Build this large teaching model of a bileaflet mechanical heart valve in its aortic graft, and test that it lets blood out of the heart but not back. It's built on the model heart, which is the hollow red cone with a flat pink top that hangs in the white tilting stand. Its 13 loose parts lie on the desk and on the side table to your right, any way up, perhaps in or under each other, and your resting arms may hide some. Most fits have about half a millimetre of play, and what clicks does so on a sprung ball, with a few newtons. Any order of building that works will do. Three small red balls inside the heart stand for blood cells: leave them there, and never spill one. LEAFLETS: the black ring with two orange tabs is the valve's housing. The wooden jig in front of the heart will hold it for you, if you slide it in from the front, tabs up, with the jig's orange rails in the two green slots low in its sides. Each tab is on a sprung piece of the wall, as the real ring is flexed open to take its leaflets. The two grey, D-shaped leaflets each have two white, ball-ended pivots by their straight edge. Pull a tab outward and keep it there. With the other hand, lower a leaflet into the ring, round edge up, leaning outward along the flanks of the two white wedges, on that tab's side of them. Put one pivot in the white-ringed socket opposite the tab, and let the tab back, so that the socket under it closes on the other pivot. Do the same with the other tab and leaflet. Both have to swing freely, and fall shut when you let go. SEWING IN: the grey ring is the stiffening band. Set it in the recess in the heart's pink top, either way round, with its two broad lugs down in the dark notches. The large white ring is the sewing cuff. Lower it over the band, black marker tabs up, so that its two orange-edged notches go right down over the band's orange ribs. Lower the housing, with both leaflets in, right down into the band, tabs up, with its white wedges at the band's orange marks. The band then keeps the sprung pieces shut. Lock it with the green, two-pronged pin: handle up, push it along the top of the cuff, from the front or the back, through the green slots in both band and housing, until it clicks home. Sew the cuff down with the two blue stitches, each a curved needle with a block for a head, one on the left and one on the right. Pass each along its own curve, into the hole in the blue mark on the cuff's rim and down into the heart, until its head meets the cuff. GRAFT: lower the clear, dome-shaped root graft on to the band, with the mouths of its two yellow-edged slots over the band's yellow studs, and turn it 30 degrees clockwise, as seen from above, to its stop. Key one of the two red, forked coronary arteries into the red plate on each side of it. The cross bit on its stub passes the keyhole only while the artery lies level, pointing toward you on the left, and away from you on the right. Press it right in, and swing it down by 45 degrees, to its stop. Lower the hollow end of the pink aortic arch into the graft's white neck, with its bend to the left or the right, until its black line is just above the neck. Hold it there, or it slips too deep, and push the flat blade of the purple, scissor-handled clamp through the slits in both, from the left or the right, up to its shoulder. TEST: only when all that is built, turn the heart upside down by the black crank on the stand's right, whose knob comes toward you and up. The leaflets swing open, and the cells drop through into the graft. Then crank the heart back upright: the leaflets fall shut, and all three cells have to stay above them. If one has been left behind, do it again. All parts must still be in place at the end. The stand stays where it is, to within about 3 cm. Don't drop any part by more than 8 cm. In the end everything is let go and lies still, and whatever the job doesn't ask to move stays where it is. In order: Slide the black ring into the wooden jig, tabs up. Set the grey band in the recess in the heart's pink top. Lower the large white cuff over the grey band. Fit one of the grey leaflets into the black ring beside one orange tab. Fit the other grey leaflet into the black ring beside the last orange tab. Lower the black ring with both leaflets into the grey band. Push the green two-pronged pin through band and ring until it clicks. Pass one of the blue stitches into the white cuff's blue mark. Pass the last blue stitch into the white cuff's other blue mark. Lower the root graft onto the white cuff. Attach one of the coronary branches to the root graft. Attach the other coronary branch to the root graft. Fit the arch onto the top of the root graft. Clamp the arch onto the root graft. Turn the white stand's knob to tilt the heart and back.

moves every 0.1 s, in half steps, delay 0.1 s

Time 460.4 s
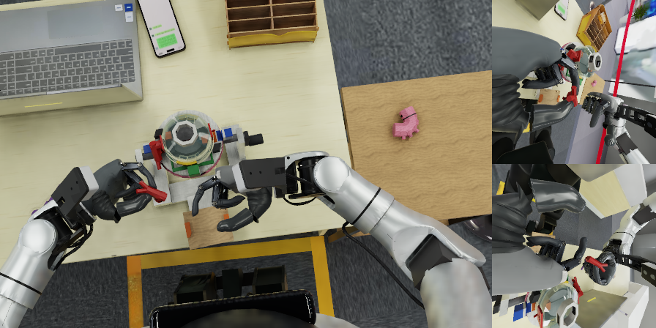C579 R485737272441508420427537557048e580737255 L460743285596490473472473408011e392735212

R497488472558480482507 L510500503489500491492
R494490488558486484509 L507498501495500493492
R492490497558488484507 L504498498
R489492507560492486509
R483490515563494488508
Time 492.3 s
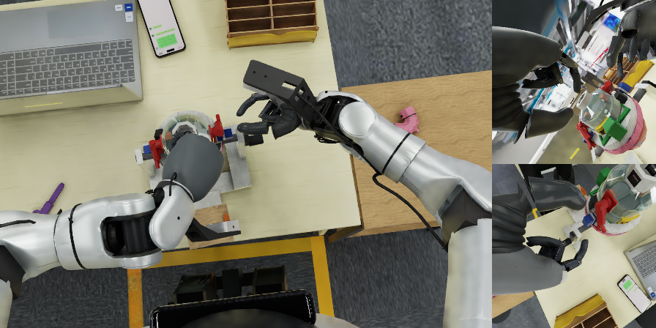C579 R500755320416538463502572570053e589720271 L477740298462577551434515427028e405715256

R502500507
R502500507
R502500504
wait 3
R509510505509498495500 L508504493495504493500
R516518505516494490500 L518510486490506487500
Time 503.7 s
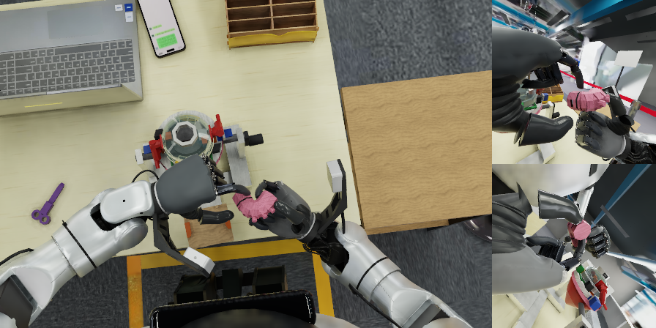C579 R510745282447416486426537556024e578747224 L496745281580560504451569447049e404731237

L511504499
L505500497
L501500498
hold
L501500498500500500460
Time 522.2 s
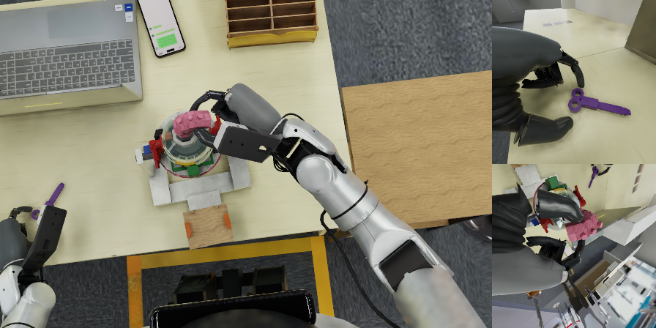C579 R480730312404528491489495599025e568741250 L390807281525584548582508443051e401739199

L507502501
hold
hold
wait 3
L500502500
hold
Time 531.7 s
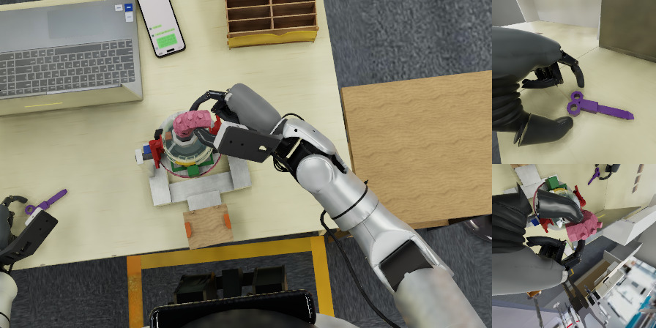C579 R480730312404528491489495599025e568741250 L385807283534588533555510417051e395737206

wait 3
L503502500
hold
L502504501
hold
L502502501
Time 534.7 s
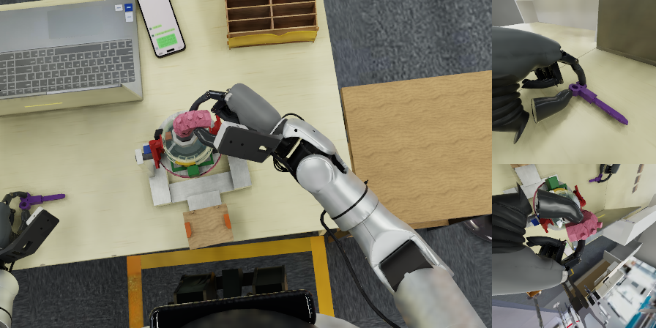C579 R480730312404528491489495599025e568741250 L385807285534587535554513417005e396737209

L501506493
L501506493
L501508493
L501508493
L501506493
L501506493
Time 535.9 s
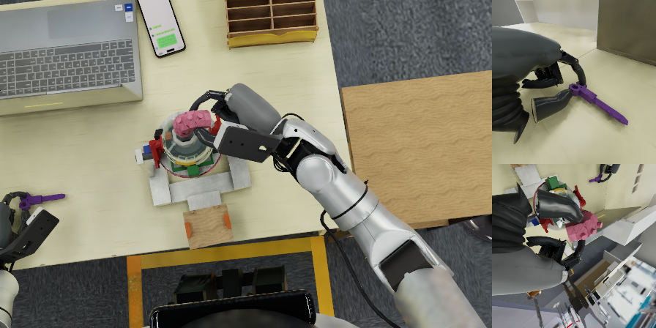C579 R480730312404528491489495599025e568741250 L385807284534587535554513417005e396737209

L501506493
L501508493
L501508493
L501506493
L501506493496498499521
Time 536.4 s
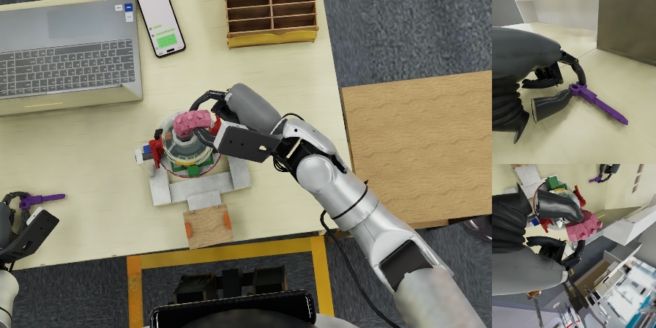C579 R480730312404528491489495599025e568741250 L385807284534587535554513417005e396737208

L501506493496500499521
L500508490497500500508
L500510490
L500510490
L502510491
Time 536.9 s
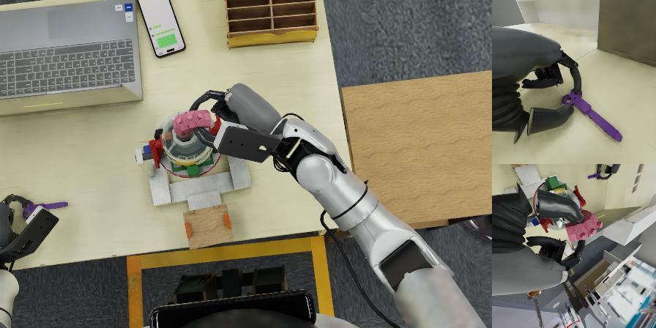C579 R480730312404528491489495599025e568741250 L385806285534587536555513417023e395737208

L502508491497502498523
L502508491497502498523
L501508493496500499512
L501508493
L501508493
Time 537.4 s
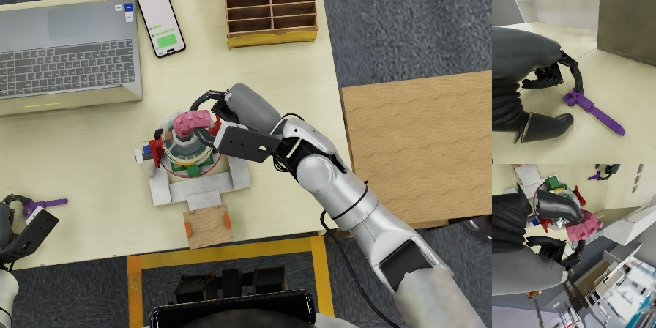C579 R480730312404528491489495599025e568741250 L385806285534587535554512417042e395737208

L502508491
L501508493
L499504492496500499519
L497500490496500499519
L490482484491500498510
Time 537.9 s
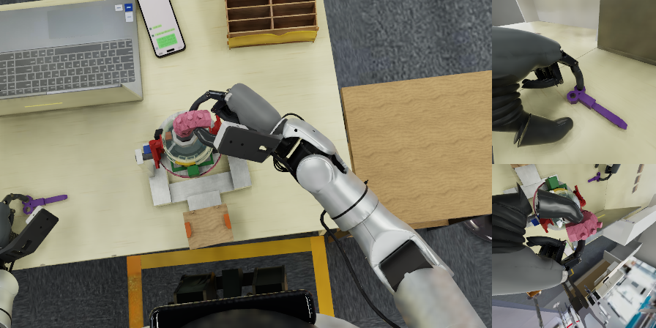C579 R480730312404528491489495599025e568741250 L385806284534587534555511417055e395736207

L482464481488500496500
L479460481490500497500
L481470482491498498500
L489484489
L494494495
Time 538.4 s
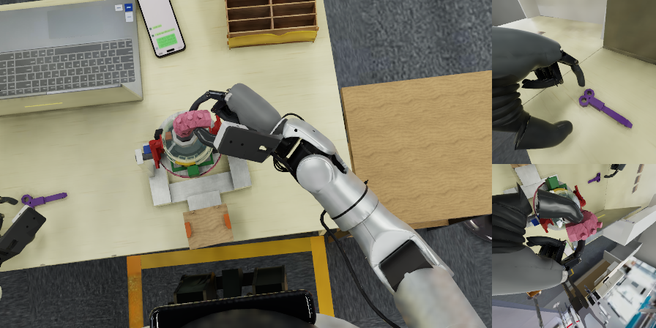C579 R480730312404528491489495599025e568741250 L382800281537589527556502417059e390734197

hold
hold
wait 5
L498502509498512506500
L498504516494522511500
L493502525492526514500
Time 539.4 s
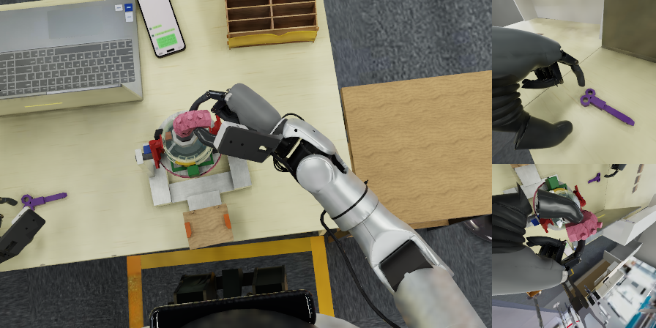C579 R480730312404528491489495599025e568741250 L382800281536590523551501414059e388733198

L492502529491530518500
L491500531492530519500
L490498533494530518500
L493508528495524513500
L496516525497516510500
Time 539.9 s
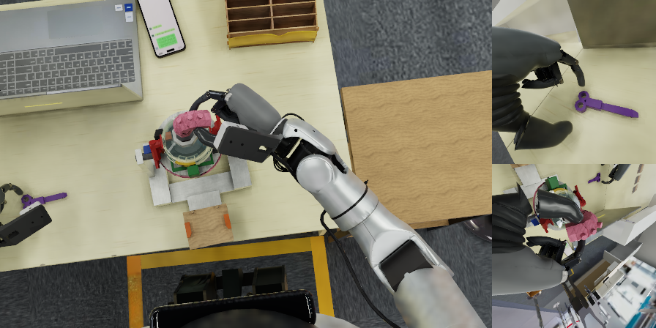C579 R480730312404528491489495599025e568741250 L382802286527596507526499404059e384731209

L503520515499506504492
L510520510500502500492
L509512505
L506502505
L505500504
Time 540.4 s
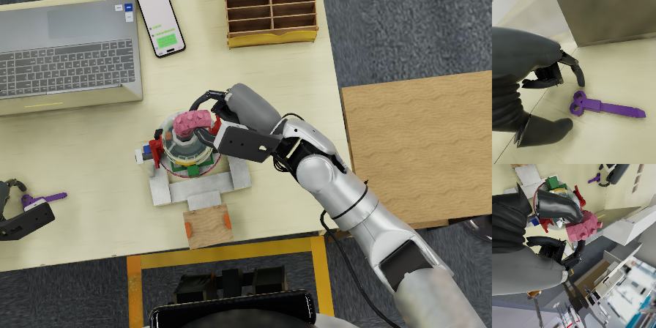C579 R480730312404528491489495599025e568741250 L381806288524597504521499402055e385731217

L504502501
L504502501
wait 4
L503502500
L504506498
L504508498500498500500
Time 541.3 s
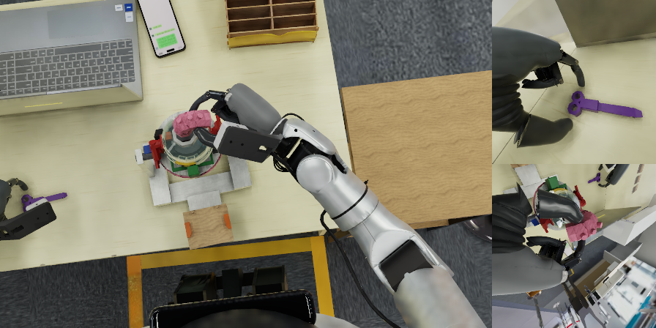C579 R480730312404528491489495599025e568741250 L382806289524597504521499402055e386731217

L503504500
L502502501
L500504500
L500504500500498500495
L500502500500500500495
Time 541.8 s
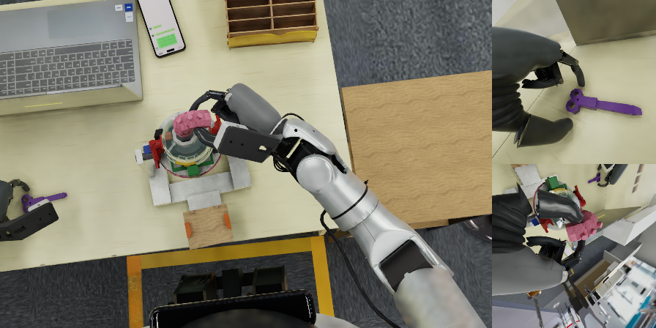C579 R480730312404528491489495599025e568741250 L383807288524597504522499402053e387731218

L500502500
hold
hold
hold
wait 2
L500500500500500500480
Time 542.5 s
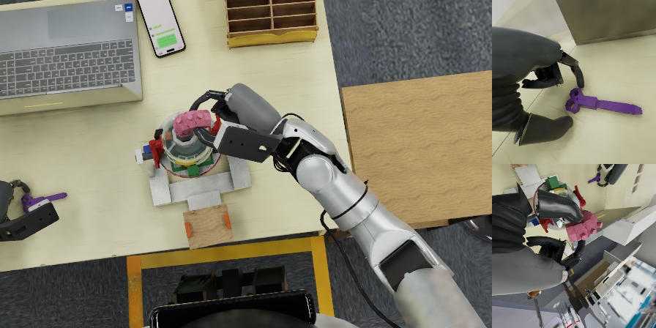C579 R480730312404528491489495599025e568741250 L383808288524597504522499402050e387731218

L500500500500500500480
L500502500498500499492
L500502500498500499494
L500502500500498500494
L501502498500500500494
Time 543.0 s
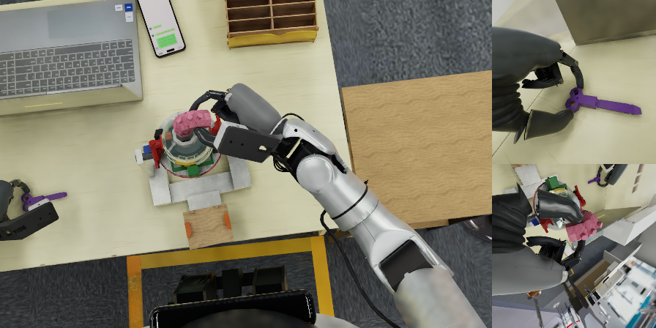C579 R480730312404528491489495599025e568741250 L383808289524597504522499402036e387731219

L500502497500500500504
hold
hold
hold
L498488499500500500490
L498474499
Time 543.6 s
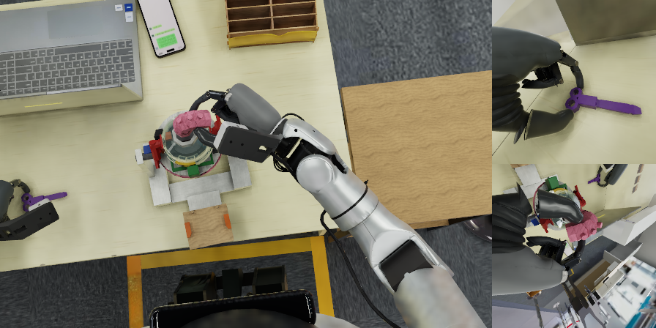C579 R480730312404528491489495599025e568741250 L383807289524597504522499402036e387731218

L496462499
L494458495
L494464495
L492474497
L494486498
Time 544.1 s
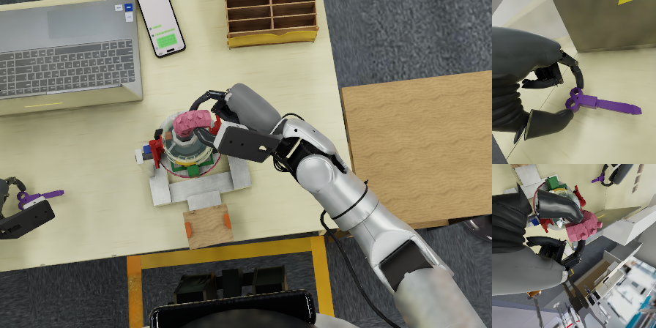C579 R480730312404528491489495599025e568741250 L384799289524597504522499402036e382730210

L494494501
L496498502
L496496502
L496496502
L496496502
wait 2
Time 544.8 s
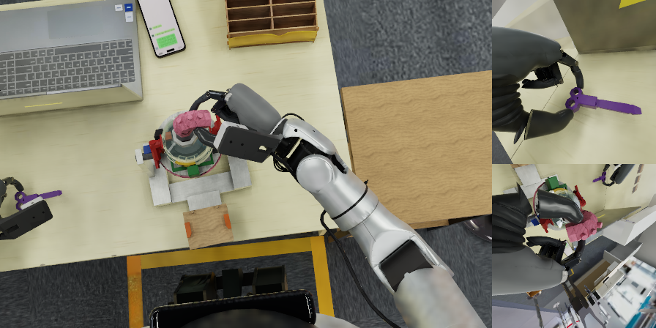C579 R480730312404528491489495599025e568741250 L383798288524597504522499402036e382730209

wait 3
L514492508498498499490
R500502500 L526486515498498496490
L551470530499500492490
R500504500 L569458539499500489490
R500506500 L583438547501500488490
R498506499 L586428549500500490490
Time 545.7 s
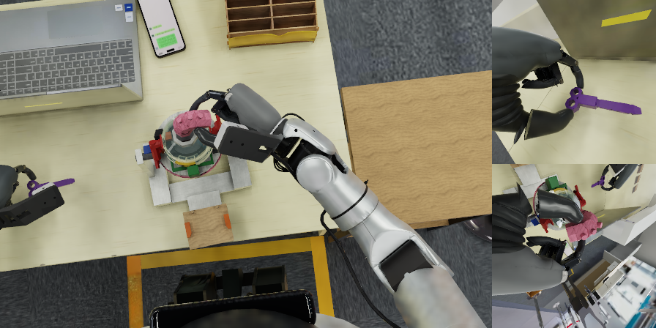C579 R481730313404528491489495599025e568741250 L393791294529596503524495403036e383730209

R498506499 L585418547500504490490
R498508499 L581412546501504493490
R498510499 L575404541501504496490
R498508499 L576400536502506497490
R498508496 L572398531504506501490
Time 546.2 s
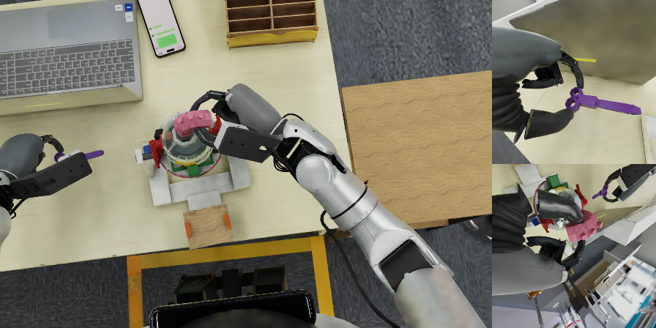C579 R481732313404528491489495599025e568741250 L412770304534594500522492403036e387732214

R498508496 L573396527505508504490
R498508499 L577404515508508506490
R498506499 L581412507509506507490
R498506499 L582444493508502506490
R497504498 L581468487509500505490
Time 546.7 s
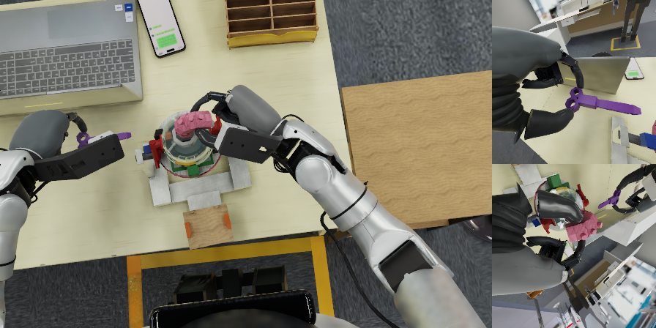C579 R481733313404528491489495599025e568741250 L432747307527596503518498402036e396734221

R497504498 L566490483506500502490e570524489
R498504499 L552498485e568522485
R500506497 L547502491
R500504497 L537500498
R498504499 L519500502
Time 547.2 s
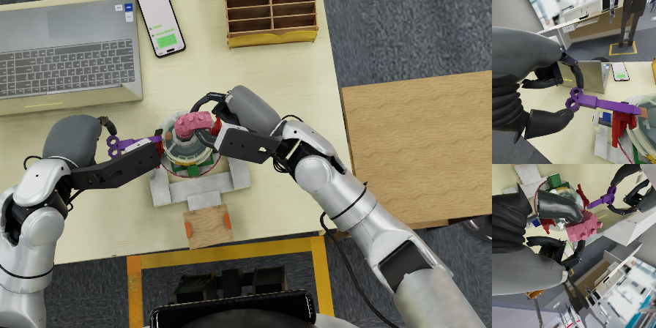C579 R481734313404528491489495599025e568741250 L443746305526597506518501402036e407738221

L509500502e521504499
Le517504498
L507500498
L504500498
hold
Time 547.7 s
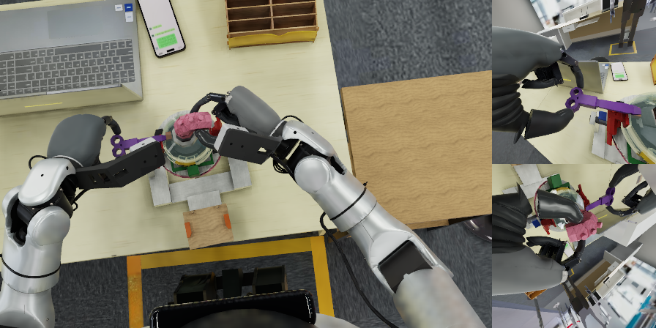C579 R480734313404528491489495599025e568741249 L444746305526596506519501402036e410738221

hold
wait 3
R500504497498502499490
R501508496
R499506494497502500490
hold
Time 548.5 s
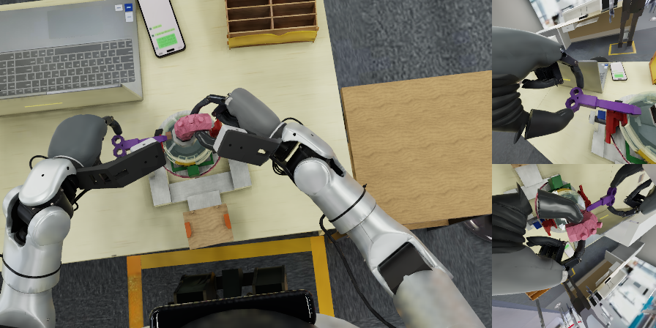C579 R480735312404528491490497599025e568742249 L445746305526596505518501402036e411738221

hold
hold
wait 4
R501502498500500503490
R503504500
R502508501
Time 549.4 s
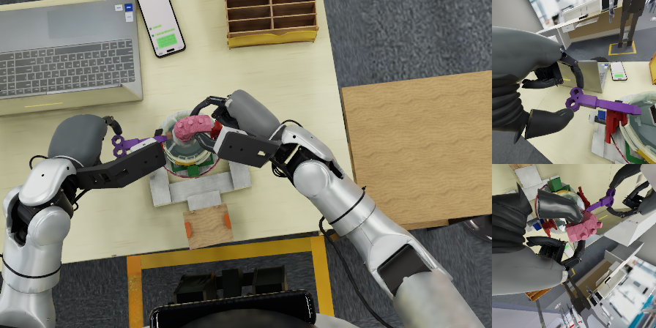C579 R480735312404527492490497599025e567742248 L445746305526596505518501402035e411738221

R502506501
R500506500
R500506500
R500506500
R500506500
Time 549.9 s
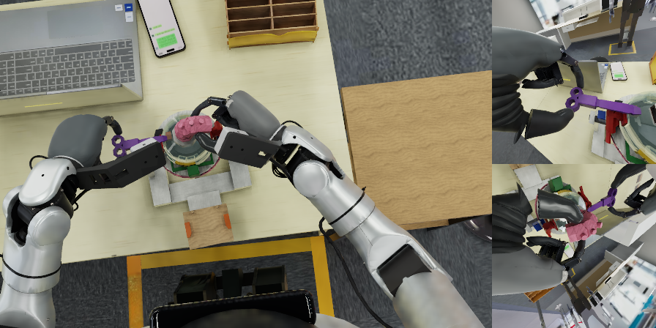C579 R480736312404527492490497599025e567742248 L445746305526596505518501402035e411738221

R500510500
R500512500
R501512498
R501510498
R500514500
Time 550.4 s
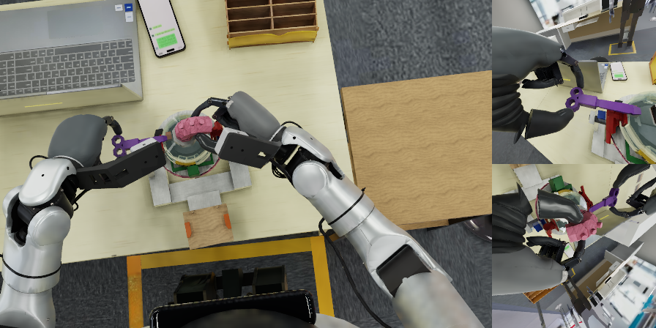C579 R481738312404526492491497599025e567742248 L445746305526596505518501402035e411738221

R500512500
R500510500
R500508500
R501508498
R501506498
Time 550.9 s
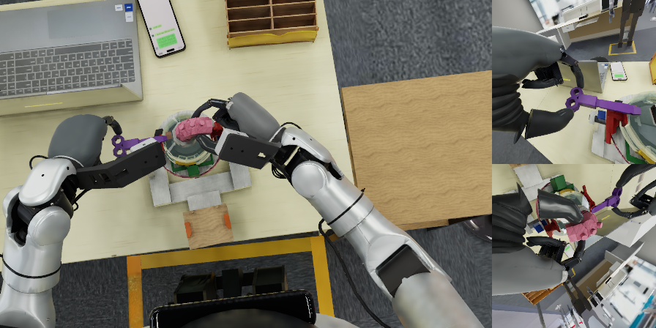C579 R481739312404527492490497599025e567742248 L445746305526596505518501402035e411738221

R500508500
R500508500
R500506500
hold
hold
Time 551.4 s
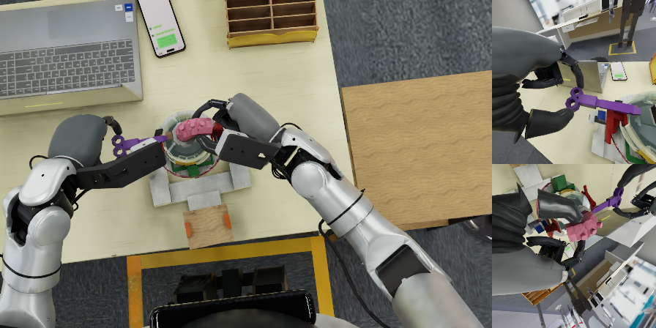C579 R481740312404527492490497600025e567742247 L445746305526596505518501402035e411739221

hold
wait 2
L504500501503500502490
L507500501503498502490
L507500501503498500490
L508498499503498500490e537506488
